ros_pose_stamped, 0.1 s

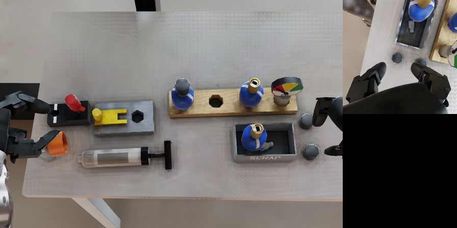R 292 -264 88, -7 27 -96, 96 27 0, 44, tips -13 55 130, -14 108 127, -47 42 59. L 281 232 186, 37 -79 -49, 91 42 -1, 37, tips 8 61 125, 9 106 132, 45 42 56. Camera 8 -4 865, 39 4 -92, 2 -100 -3
right_pose: {position: {x: 0.2921, y: -0.2641, z: 0.0880}, orientation: {x: -0.597, y: -0.789, z: -0.086, w: 0.112}}
right_gripper: {position: 0.0441}
right_thumb: {thumb_x: -0.0134, thumb_y: 0.0552, thumb_z: 0.1299}
right_index: {index_x: -0.0145, index_y: 0.1083, index_z: 0.1270}
right_middle: {middle_x: -0.0474, middle_y: 0.0421, middle_z: 0.0593}
left_pose: {position: {x: 0.2808, y: 0.2317, z: 0.1858}, orientation: {x: 0.462, y: 0.729, z: -0.274, w: 0.425}}
left_gripper: {position: 0.0366}
left_thumb: {thumb_x: 0.0079, thumb_y: 0.0612, thumb_z: 0.1252}
left_index: {index_x: 0.0091, index_y: 0.1060, index_z: 0.1322}
left_middle: {middle_x: 0.0451, middle_y: 0.0419, middle_z: 0.0556}

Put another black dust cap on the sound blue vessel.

right_pose: {position: {x: 0.2893, y: -0.2753, z: 0.0688}, orientation: {x: -0.605, y: -0.785, z: -0.081, w: 0.106}}
right_gripper: {position: 0.0501}
right_index: {index_x: -0.0143, index_y: 0.1078, index_z: 0.1270}
right_middle: {middle_x: -0.0474, middle_y: 0.0421, middle_z: 0.0592}
left_pose: {position: {x: 0.2810, y: 0.2318, z: 0.1858}, orientation: {x: 0.462, y: 0.729, z: -0.273, w: 0.426}}
left_gripper: {position: 0.0423}
left_thumb: {thumb_x: 0.0077, thumb_y: 0.0620, thumb_z: 0.1251}
left_index: {index_x: 0.0090, index_y: 0.1059, index_z: 0.1322}
left_middle: {middle_x: 0.0451, middle_y: 0.0419, middle_z: 0.0555}
